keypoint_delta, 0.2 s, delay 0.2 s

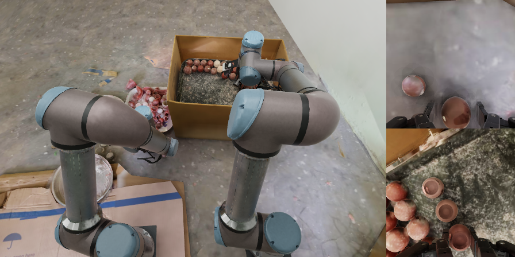R 216 855 778, 1 98 18, -58 15 -80, 31. L -229 1091 559, 0 100 0, -98 0 20, 62. Camera 1112, -2 85 52, 100 2 0

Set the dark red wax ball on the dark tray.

R500507502507499510490502487 L501503501541500492459500508
